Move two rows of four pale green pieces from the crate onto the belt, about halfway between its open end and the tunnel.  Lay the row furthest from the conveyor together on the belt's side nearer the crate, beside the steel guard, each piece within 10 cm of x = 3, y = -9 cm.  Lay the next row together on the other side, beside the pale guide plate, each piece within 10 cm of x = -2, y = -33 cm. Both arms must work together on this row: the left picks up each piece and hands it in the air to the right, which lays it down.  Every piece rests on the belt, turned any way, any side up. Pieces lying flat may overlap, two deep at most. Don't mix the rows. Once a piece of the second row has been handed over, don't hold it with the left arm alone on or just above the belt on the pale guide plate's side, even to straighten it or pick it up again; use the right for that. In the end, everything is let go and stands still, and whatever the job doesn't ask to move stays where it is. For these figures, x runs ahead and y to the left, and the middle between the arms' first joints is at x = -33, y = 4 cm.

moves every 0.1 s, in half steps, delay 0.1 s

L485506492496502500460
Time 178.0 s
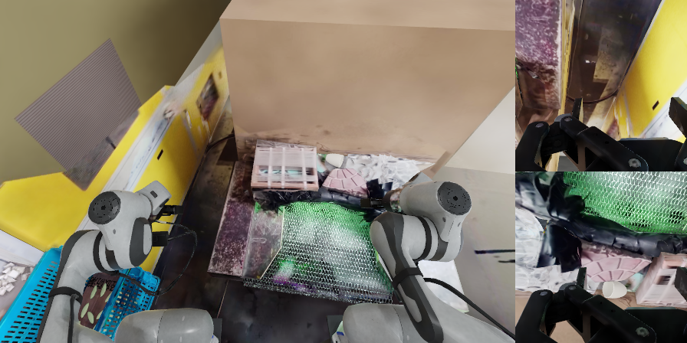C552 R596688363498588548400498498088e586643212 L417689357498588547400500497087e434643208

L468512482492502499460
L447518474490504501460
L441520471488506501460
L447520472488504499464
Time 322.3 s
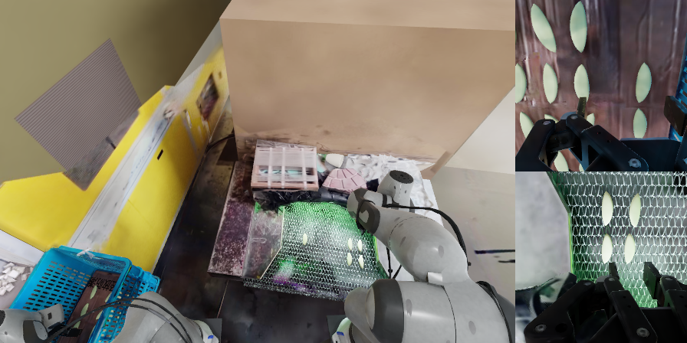C552 R604743359499600491401500516032e571617267 L306792279503600505402502518079e380654225

L493556507500502500500
L491556505
L492536503
L492526501
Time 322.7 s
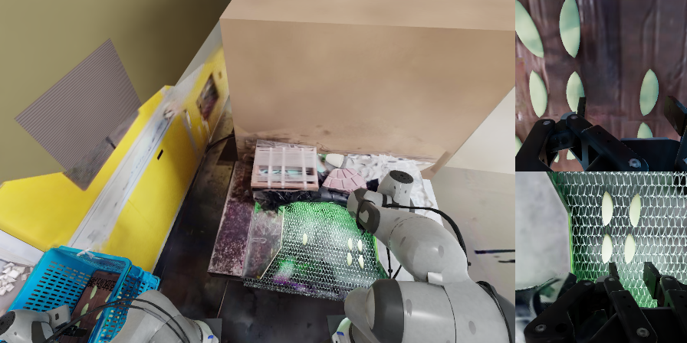C552 R604743359499600491401500516032e571617267 L306802280503600505402502519079e375661225

L494526499
L498524504
L498520504
L498514498
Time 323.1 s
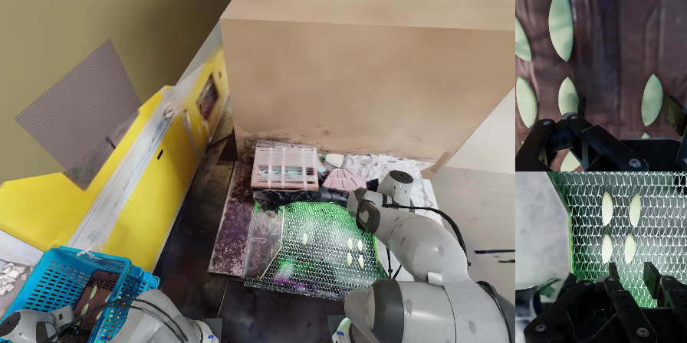C552 R604743359499600491401500516032e571617267 L305808280503600505402502519079e372665225

L500512500
L500512504
L498510500
L498508500
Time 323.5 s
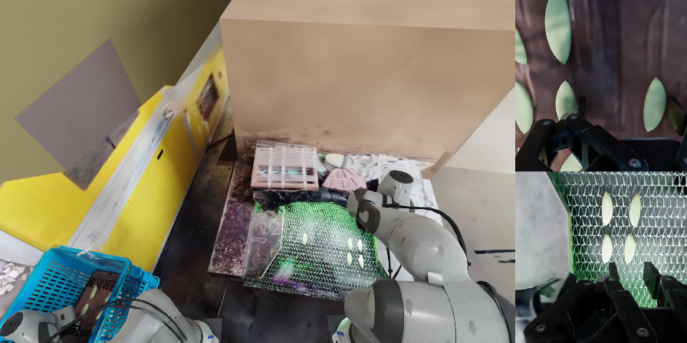C552 R604743359499600491401500516032e571617267 L305810280503600505402502519079e371666225

L500508500
L500506500
L500504500
L500504500502502500491
L500502500502502500491
L500502500502500500487
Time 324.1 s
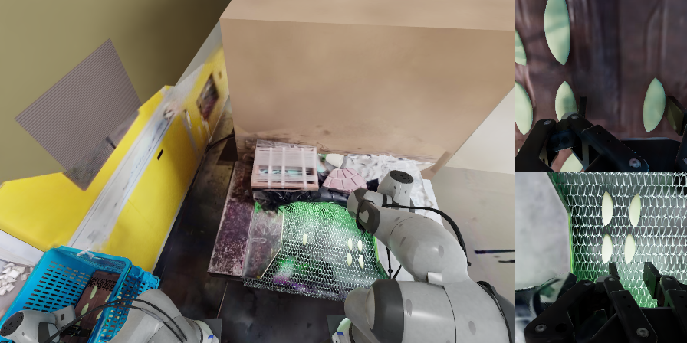C552 R604743359499600491401500516032e571617267 L305809280503600505402502520074e371666225

L500500500502502500495
L500498500500502500489
L500494500502502500494
L500492500500502500487
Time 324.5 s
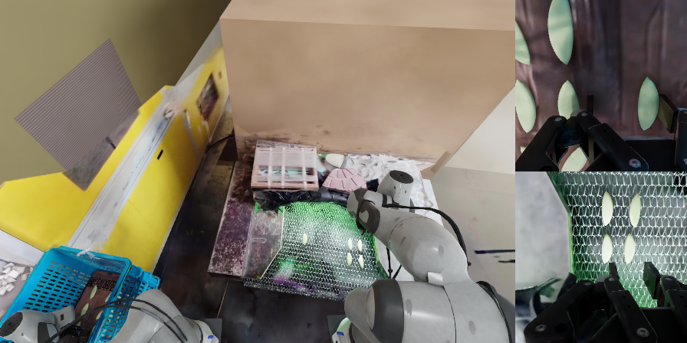C552 R604743359499600491401500516032e571617267 L305809280503600505402502520063e372666225

L502494500500500500491
L504494500500500500483
L502496500500500500491
L500494498500500500477
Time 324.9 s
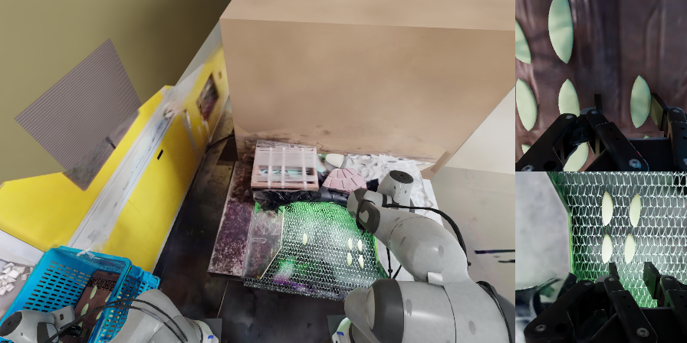C552 R604743359499600491401500516032e571617267 L305808280503600505402502520046e372665225

L500496500502500500486
L502496500502500500460
L502500500500500498468
L502500500500500498472
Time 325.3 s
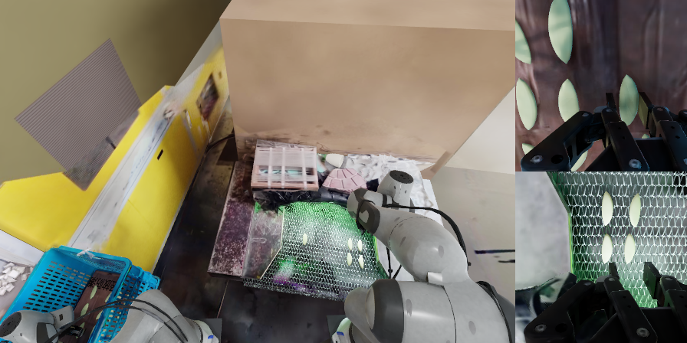C552 R604743359499600491401500516032e571617267 L305807280502600505402501520024e373665225

L500500500500500500479
L500500500502500500481
L502500500502500500481
L502500500500500500481
